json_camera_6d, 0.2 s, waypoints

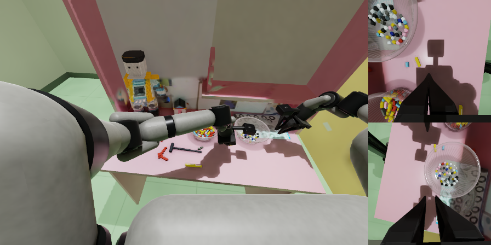R 410 34 611, -43 66 61, -11 -71 70, 20. L 199 97 637, 33 66 67, -13 74 -66, 0. Base. Camera 574, -1 -70 -71
{"right": {"position": [0.410, 0.034, 0.611], "rotation": [-0.896, -0.233, -0.378, -0.109, -0.710, 0.696], "gripper": 0.020}, "left": {"position": [0.199, 0.097, 0.637], "rotation": [0.934, -0.132, -0.332, -0.130, 0.740, -0.660], "gripper": 0.000}, "base": [0.000, 0.000, 0.000]}

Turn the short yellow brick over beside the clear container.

{"right": {"position": [0.410, 0.033, 0.611], "rotation": [-0.896, -0.233, -0.378, -0.109, -0.710, 0.696], "gripper": 0.020}, "left": {"position": [0.205, 0.094, 0.648], "rotation": [0.955, -0.187, -0.231, -0.019, 0.736, -0.677], "gripper": 0.000}, "base": [0.000, 0.000, 0.000]}
